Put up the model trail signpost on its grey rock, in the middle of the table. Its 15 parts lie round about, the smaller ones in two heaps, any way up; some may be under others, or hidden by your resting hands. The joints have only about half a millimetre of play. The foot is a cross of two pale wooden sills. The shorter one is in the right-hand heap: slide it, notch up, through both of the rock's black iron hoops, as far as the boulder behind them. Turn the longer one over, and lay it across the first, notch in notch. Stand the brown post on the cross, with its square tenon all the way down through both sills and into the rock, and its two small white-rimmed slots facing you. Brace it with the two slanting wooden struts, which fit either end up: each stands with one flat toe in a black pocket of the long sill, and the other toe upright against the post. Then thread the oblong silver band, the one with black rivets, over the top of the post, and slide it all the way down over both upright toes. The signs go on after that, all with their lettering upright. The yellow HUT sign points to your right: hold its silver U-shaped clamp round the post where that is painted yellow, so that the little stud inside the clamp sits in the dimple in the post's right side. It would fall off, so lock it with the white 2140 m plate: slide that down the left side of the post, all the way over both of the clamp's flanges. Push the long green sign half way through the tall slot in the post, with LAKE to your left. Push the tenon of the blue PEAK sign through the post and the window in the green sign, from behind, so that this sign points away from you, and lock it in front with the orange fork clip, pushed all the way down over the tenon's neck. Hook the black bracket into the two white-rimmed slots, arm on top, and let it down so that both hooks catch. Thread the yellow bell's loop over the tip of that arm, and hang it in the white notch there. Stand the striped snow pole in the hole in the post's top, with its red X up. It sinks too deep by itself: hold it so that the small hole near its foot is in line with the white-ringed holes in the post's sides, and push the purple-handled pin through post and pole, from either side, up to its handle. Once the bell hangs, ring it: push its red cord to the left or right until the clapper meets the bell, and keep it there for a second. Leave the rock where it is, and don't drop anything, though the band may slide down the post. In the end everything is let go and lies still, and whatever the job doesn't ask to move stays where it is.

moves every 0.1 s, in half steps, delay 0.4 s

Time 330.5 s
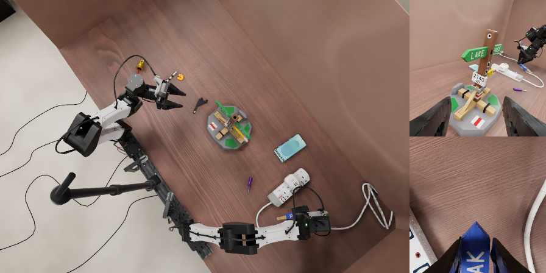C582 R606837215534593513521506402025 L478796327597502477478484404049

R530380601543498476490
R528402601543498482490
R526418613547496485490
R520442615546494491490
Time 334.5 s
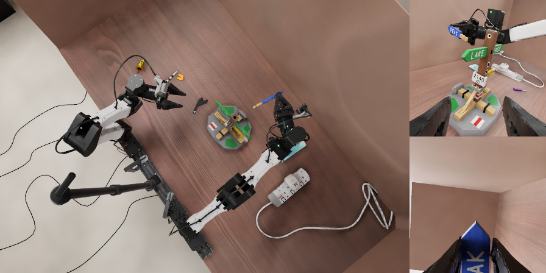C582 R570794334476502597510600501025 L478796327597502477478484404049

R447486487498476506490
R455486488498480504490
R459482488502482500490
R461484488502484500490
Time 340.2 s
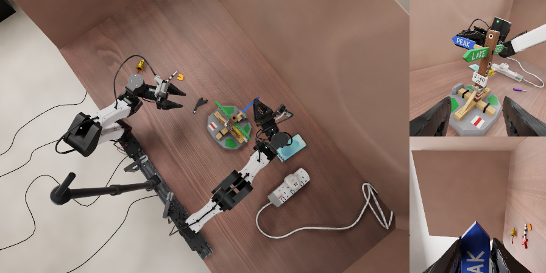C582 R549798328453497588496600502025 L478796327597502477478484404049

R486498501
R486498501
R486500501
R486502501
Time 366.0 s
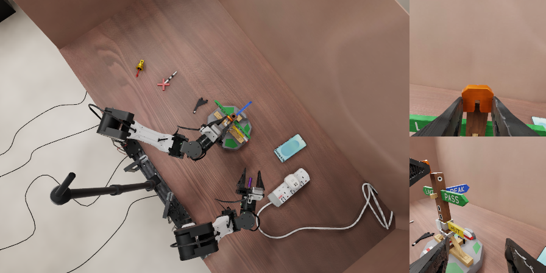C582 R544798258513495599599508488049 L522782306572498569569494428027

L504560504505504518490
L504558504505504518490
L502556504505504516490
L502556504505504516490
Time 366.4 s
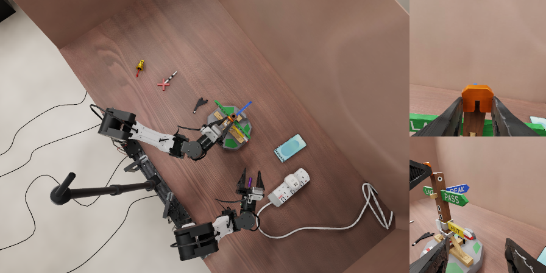C582 R544798258513495599599508488049 L523783306573498569569494427027

L502546502505504514490
L502524500502502508490
L502508500
hold
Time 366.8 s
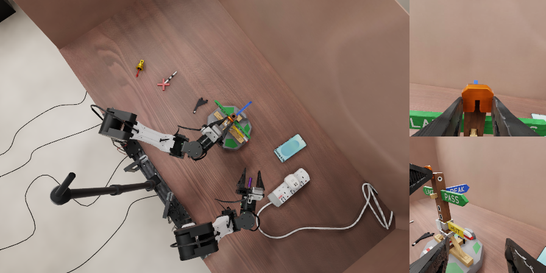C582 R544798258513495599599508488049 L523786306573500568568496427027

hold
hold
hold
hold
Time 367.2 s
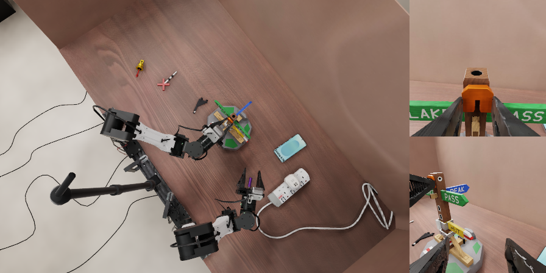C582 R544798258513495599599508488049 L523790306574502567567500426027

L498504502
L498508504
L500510504
L500512502
L502508502
L500506500
L500504500
L500504500
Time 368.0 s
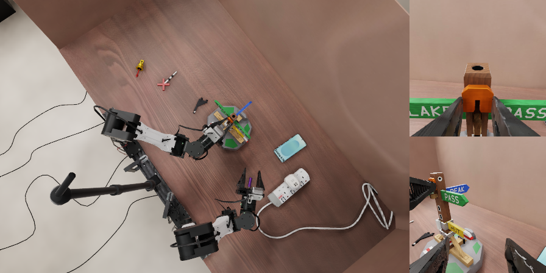C582 R544798258513495599599508488049 L523792306573503568568501426027

L500502500
L500502502
L500502502
hold
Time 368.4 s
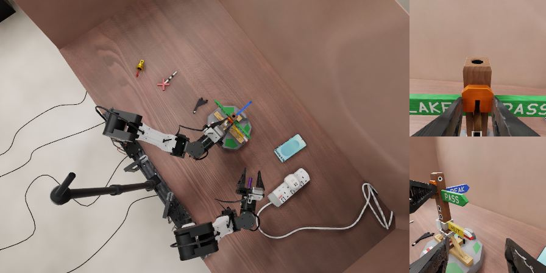C582 R544798258513495599599508488049 L524793307573503568568501427027

L500502500
hold
hold
L498500500
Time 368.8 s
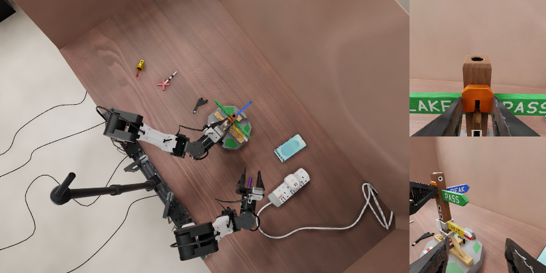C582 R544798258513495599599508488049 L524794307573503568568501426027

L498502500
hold
L500504500
hold
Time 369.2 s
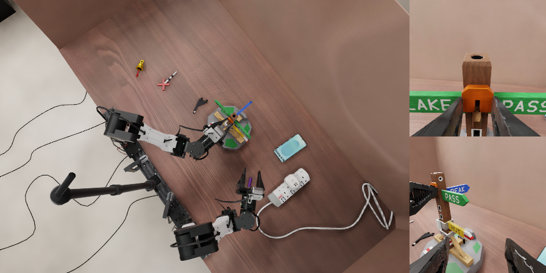C582 R544798258513495599599508488049 L524794307573503568568501426027

L500504500
L500504500
L500506500
L500506500
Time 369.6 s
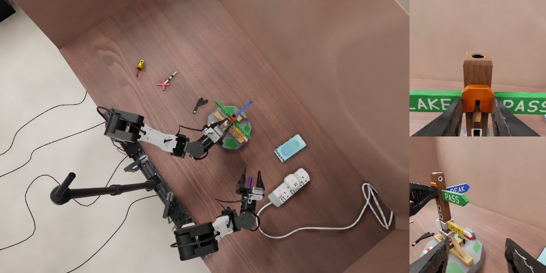C582 R544798258513495599599508488049 L524794307574502568568501426027

hold
hold
hold
hold
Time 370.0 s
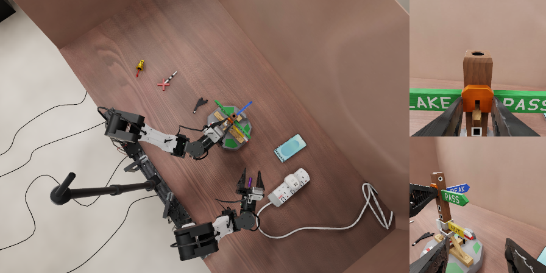C582 R544798258513495599599508488049 L524795307574502568568501426027

L500502500
L500506500
L500508500
L500508500
L500508500
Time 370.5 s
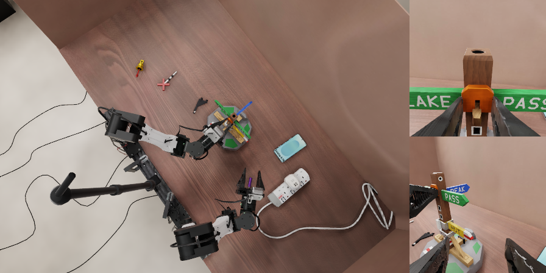C582 R544798258513495599599508488049 L524795307574502568568500426027

L500508500
L500508500
L500508500
L500506500
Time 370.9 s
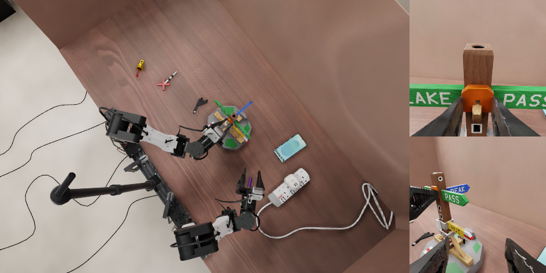C582 R544798258513495599599508488049 L524797307574502568568500426027

L500504500
hold
hold
hold
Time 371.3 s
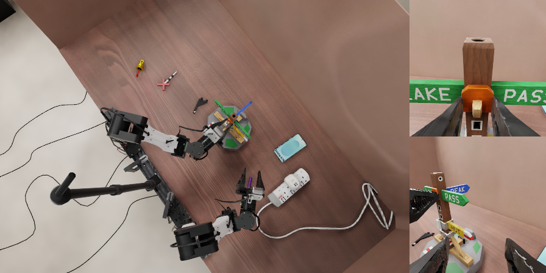C582 R544798258513495599599508488049 L524798307574502568568500426027

hold
L500502500500500500526
L500502500500500500526
L500500500500500500516
L500498500
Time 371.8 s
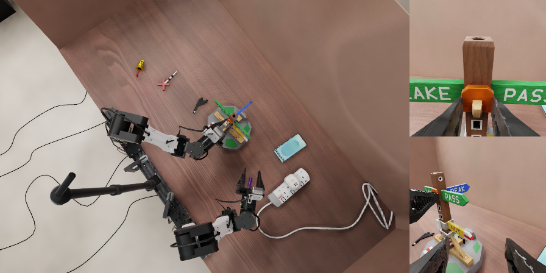C582 R544798258513495599599508488049 L524798307574502568568500426027

hold
hold
hold
hold
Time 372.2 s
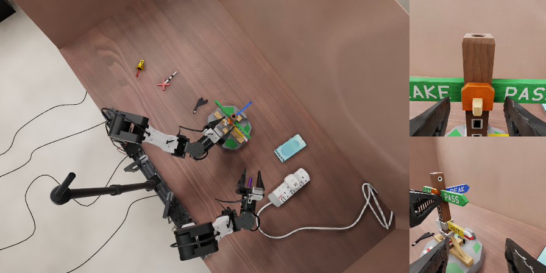C582 R544798258513495599599508488049 L524799307574502568568500426052

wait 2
L493484486498502496500
L484472473498504492500
L476476469498502494500
L468480468498502494500
L456480466498498494500
L448484465498496496500
L454482467498506496500
L462480472498514496500
L471484490500524500500
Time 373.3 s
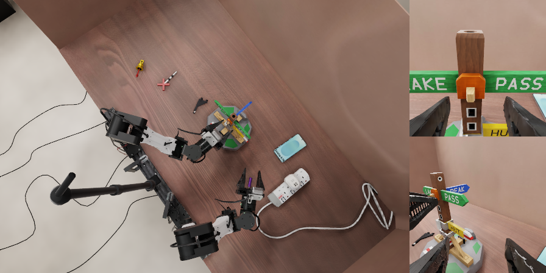C582 R544798258513495599599508488049 L522799303576503565565501424052

L480488493502532502500
R487502525500496506488 L490500497505540510500
R477502547501492512488 L498514502509542516500
R468502570499492520493 L500526504509544522500
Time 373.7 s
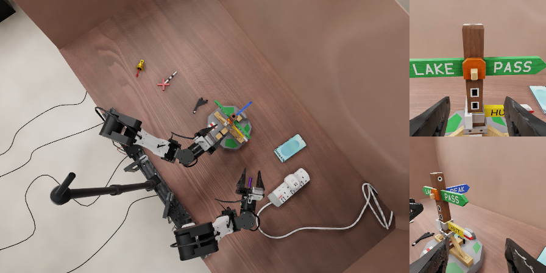C582 R544798258513495599599508488049 L515800299578504562562503422052

R466502578499494524500 L500534500509544524500
R477492561501500516500 L502522494507536518500
R475490557501502514500 L497518490505534514500
R469494562499502518500 L491522490503534514500
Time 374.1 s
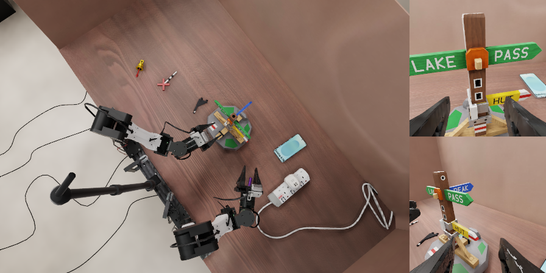C582 R542799263509497600599513491038 L512803301587509549548508413052

R460496568497500520500 L486526495503534516500
R454500565495500520500 L484526495501534516500
R451504559493502518500 L482522495499534514500
R447506555493502518500 L478522495497536514500
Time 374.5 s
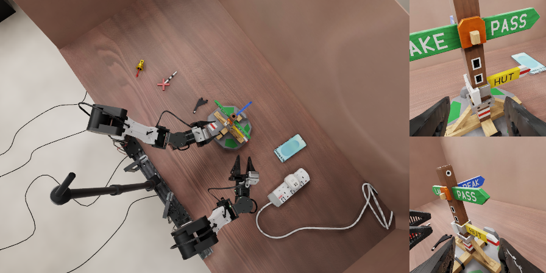C582 R536802273505501600596526495038 L512810303592519535532515407052

R466498538497504510500 L485510491496528508500
R464502534495504510500 L486486507492526500500
R452508535491502513500 L485466527488524495500
R436512542489500515500 L481454547483524491500
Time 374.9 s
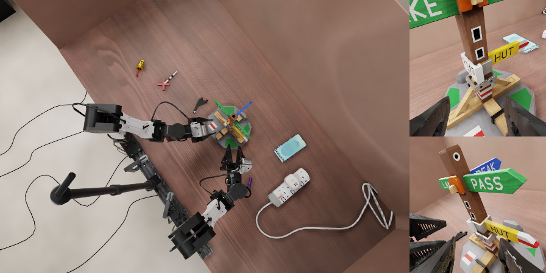C582 R526807284501508600592539496038 L508818305593530522518517403052

R458500530494502508500 L489462521488524493500
R459502524494504506500 L489454513489524489500
R451508523490502507500 L487438519491522484500
R435512528488500509500 L482418537491520480500
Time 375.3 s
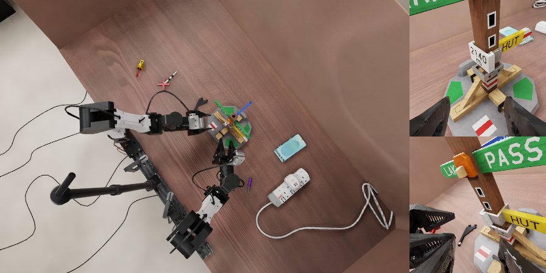C582 R518811290498516599588546494038 L505818312593533513510511401052

R451506521492502506500 L489424527495518480500
R455512519490504505500 L485420521495520480500
R451526519484504503500 L473422522495520480500
R439534521482502503500 L464414530497518478500
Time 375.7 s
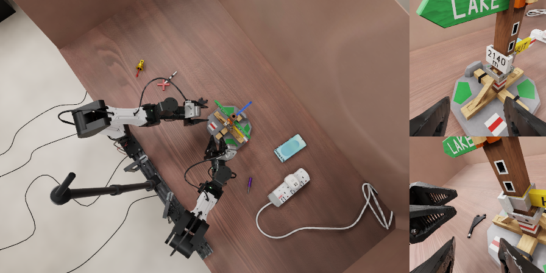C582 R509816294495524597585551492038 L502815320595532505504503400052

R455522521488504501500 L473422518499518480500
R468524538485510491500 L466426510499520482500
R473532556483514483500 L455426511501520482500
R477526555485514479500 L456426508503518482500
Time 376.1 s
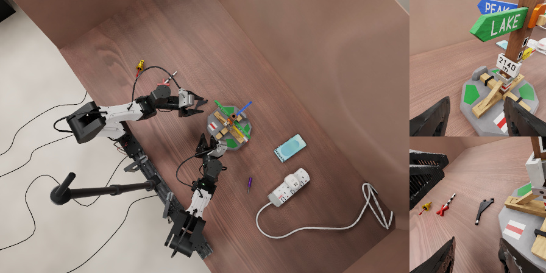C582 R499822296492534594584554488038 L496809327596526500501497400052

R491526561486520471500 L460432496507520482500
R498526570488522461500 L457440490507520484500
R494528576487522453500 L453448489507518486500
R494530568487522451500 L453454483507518488500
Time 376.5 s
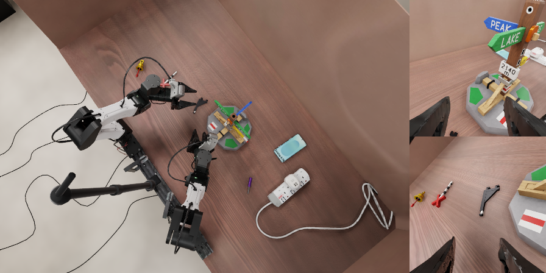C582 R491827302494543590585549482038 L489803333598520495497492400052

R502518544492518460500 L469466480507516490500
R502514536494516462500 L485476481506514494500
R498516532494514464500 L495486484504510496500
R490514529494510470500 L497488490504506498500
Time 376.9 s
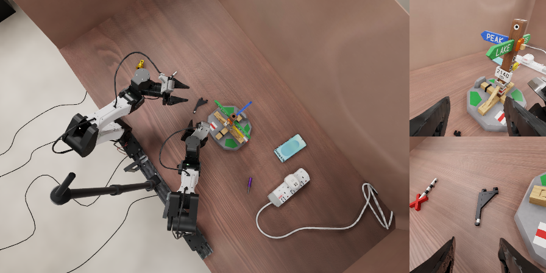C582 R488833314508551586590533472038 L481797334599514491492493401052

R491516523495508474500 L498488492504504498500
R497512520495508478500 L498488494
R493512520497506480500 L498488496
R493508514497504484500 L500490498
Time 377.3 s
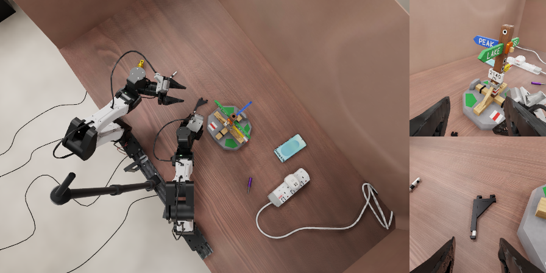C582 R487837320522551583592517465038 L479794333598511486486494401052

R493506512497502488500 L500492500
R495504514499502490500 L502494502
R493508516499500490500 L502494502
R491512515499500490500 L502494502
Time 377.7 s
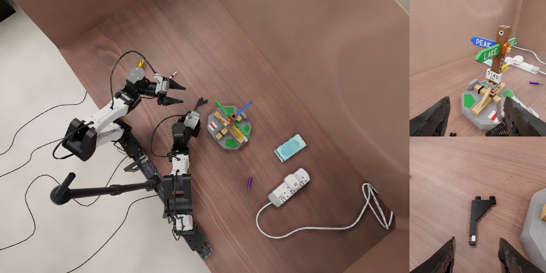C582 R486840323530551581592508461038 L479794332598511484485495401052

R489510517499500490500 L502494502
R489502515501500490500 L502494502
R489498513502498492500 L502494502
R490496509502498494500 L500496502
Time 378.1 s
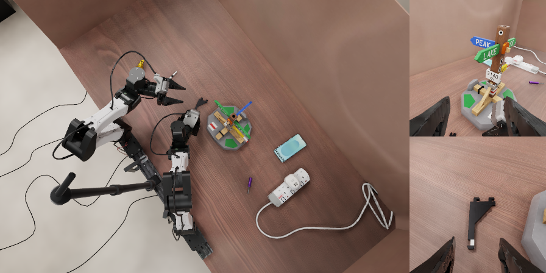C582 R487841325532551579591504460038 L478794332598511484485495401052

R490496507
R490496507
R490496507
R490496505
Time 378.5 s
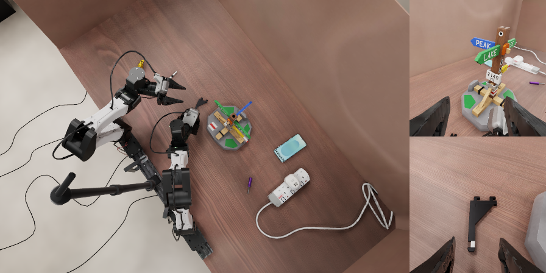C582 R486843326534551579591502459038 L479793332598510484485495401052

R494498502
hold
hold
hold
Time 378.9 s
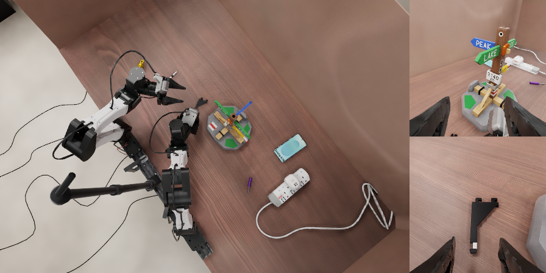C582 R486842327534550579592501460038 L479793332598510484485496401052

R514506507500502500500
R529514512500506500500
R521520515500504500500
R509522516498500500500
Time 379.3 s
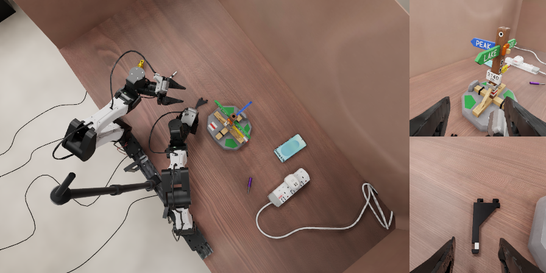C582 R485842327534550580592500460038 L479793332598510484485496401052

R511520513
R513516513
R515514511
R517514509
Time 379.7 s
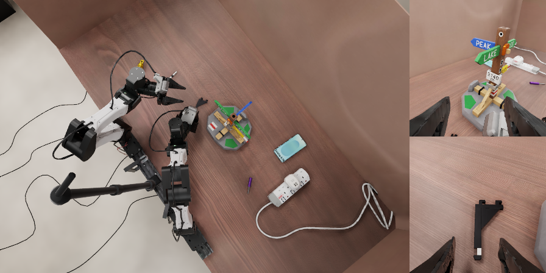C582 R485844329535550580592500460038 L479793332598510484485496401052

R519512509
R518512507
R516510507
R514508505
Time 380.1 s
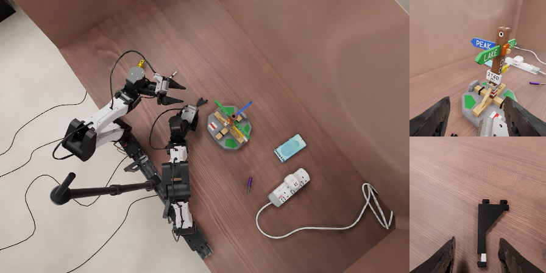C582 R485847331535550580592499461038 L479793332598510485485496401052

R514506503
R514506503
R514508503
R514510505
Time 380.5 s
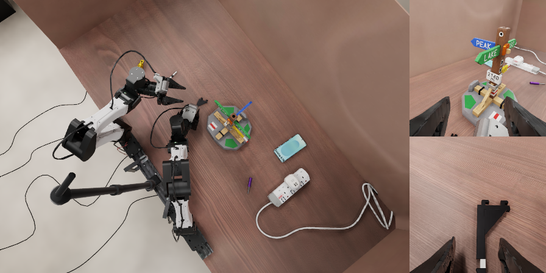C582 R486848332535550579592499460038 L479793332598510485485496401052

R516510505
R516510505
R516508503
R514506503
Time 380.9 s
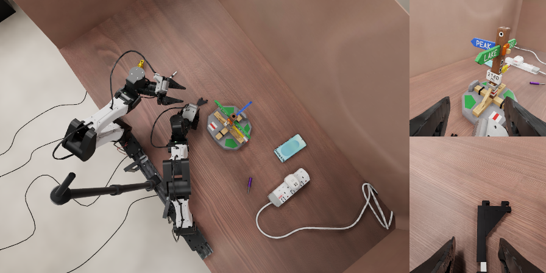C582 R486849333535549580592499460038 L479793332598510485485496401052

R512504501
R512504501
R512504499
R512504499
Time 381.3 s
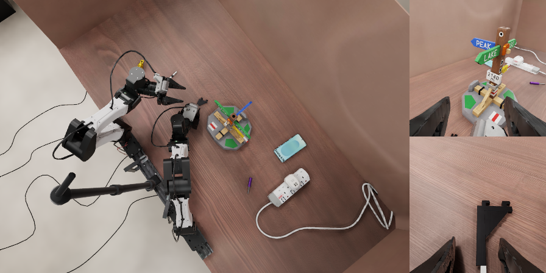C582 R487850334535550579592499460038 L479793332598510485485496401052

R510504499
R506502500
hold
hold
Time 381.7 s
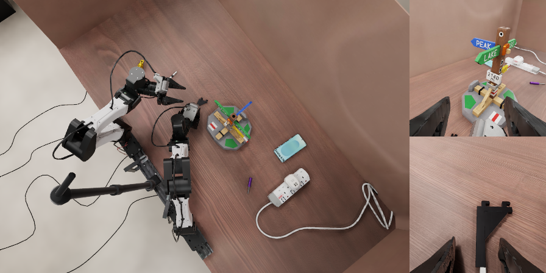C582 R487850334535550580592499460038 L479793332598510485485496401052

hold
hold
R500502498500502500463
R500502498500502500463
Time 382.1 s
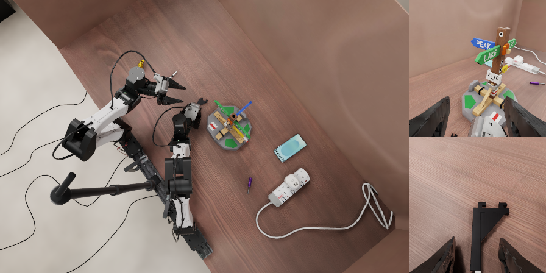C582 R488850334534550580592500460038 L479793332598510485485496401052

R500502498500502500487
R500502498500502500493
R500502498500502500493
R500502498500502500493
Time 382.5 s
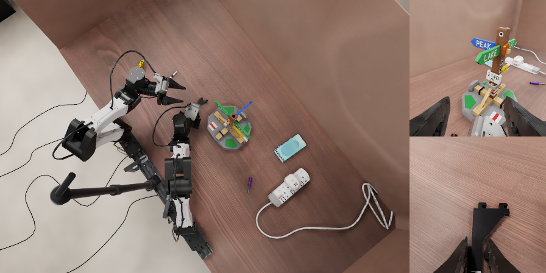C582 R488850334534550580592500460011 L479793332598510485485496401052

hold
hold
hold
hold
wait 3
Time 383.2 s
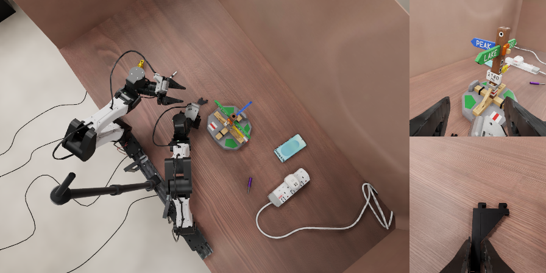C582 R488850334535550580592500460008 L479793332598510485485496401052

R500476504504500502493
R500448508508500502493
R500442498506500502493
R501438490504502504493
R505420484513504511493
R507408478519506517493
R509410475525508525493
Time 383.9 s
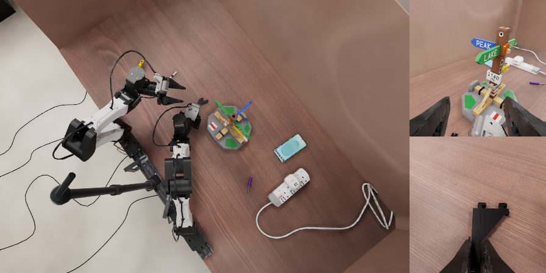C582 R489850334535550579591500459008 L479793332598510485485496401052

R513418477530510530493
R515426473532510536493
R512428471534510538493
R510424469538510542493
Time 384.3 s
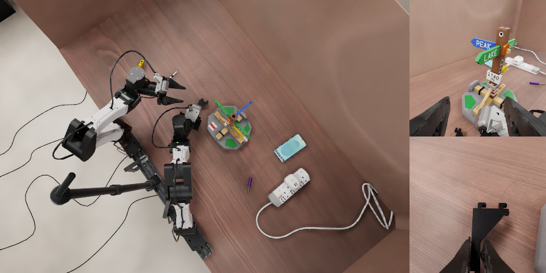C582 R489843331535549580590505457008 L479793332598510485485496401052

R508420467538508542493
R508424463539506544493
R510424461539506544493
R508426458539504544493
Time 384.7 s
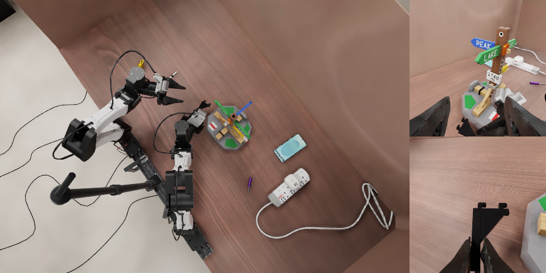C582 R491836327534543584584525453008 L479793332598510485485496401052

R505430454539504544493
R503430452537502546493
R503434450537500546493
R503432448539500546493
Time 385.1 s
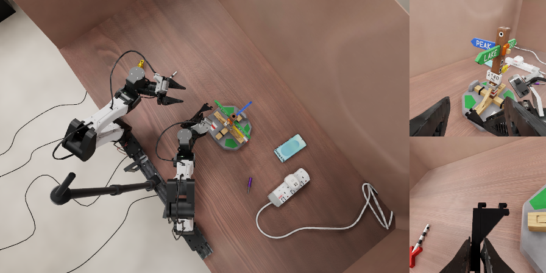C582 R493827322532534589574550455008 L479793332598510485485496401052

R501436446537498544493
R499440442537496544493
R497440440537494544493
R499444438535494544493
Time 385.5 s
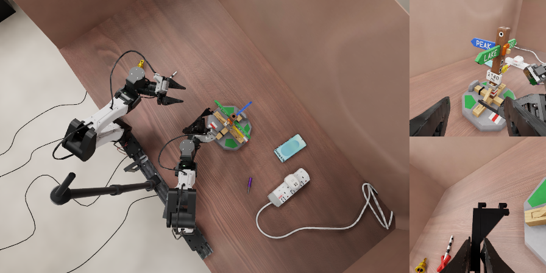C582 R495820314530523592558572463008 L479793332598510485485496401052

R503448438535494544493
R521456439533498544493
R537468442529500546493
R526476460520498533493
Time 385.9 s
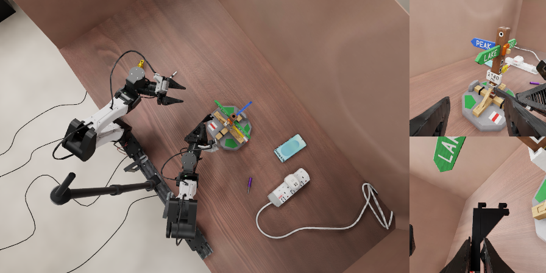C582 R496812306528513595540589477008 L479793332598510485485496401052

R525488475514498527493
R523496483509496524493
R529502482507498522493
R519504485507498516493
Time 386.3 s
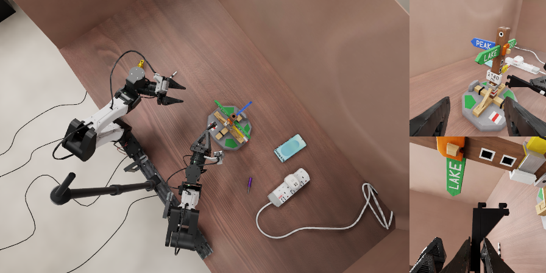C582 R502808297530505595519598489008 L479793332598510485485496401052

R524490491509496514493
R532480496513496511493
R522476499510496507493
R504478504508494504493
